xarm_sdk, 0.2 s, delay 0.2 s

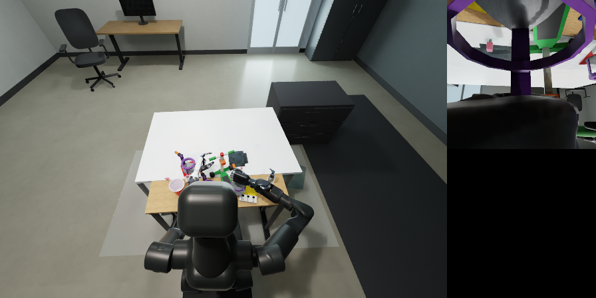R 511 -99 161, 78 21 -59, -27 96 0, 20, tips -54 94 165, -58 134 178, -50 91 113, -69 94 108, -86 95 101. L 565 52 223, 40 -90 -18, 83 27 49, 52, tips -5 111 153, -4 183 159, 16 107 102, 27 112 103, 43 113 105. Camera -95 -35 1141, 63 1 -78, 2 -100 0
right.set_servo_cartesian([511.2, -98.8, 160.6, -179.6, 54.1, -164.2])
right.set_gripper_position(205)
right.move_thumb(-53.7, 94.1, 164.6)
right.move_index(-57.9, 133.7, 177.7)
right.move_middle(-50.4, 91.4, 112.9)
right.move_ring(-69.3, 93.9, 108.5)
right.move_little(-86.4, 95.4, 101.3)
left.set_servo_cartesian([564.7, 52.0, 222.6, 109.9, 58.9, 40.9])
left.set_gripper_position(504)
left.move_thumb(-4.9, 110.8, 152.5)
left.move_index(-3.7, 183.0, 158.9)
left.move_middle(16.1, 107.2, 101.6)
left.move_ring(26.6, 112.0, 103.3)
left.move_little(42.7, 113.3, 105.2)

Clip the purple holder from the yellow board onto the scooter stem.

right.set_servo_cartesian([506.8, -67.6, 160.5, -180.6, 54.4, -159.3])
right.set_gripper_position(0)
right.move_thumb(-53.7, 93.9, 164.6)
right.move_index(-57.9, 133.9, 177.8)
left.set_servo_cartesian([565.6, 49.0, 222.8, 109.9, 59.0, 41.0])
left.set_gripper_position(0)
left.move_thumb(-4.6, 118.6, 150.7)
left.move_index(-3.5, 163.2, 159.6)
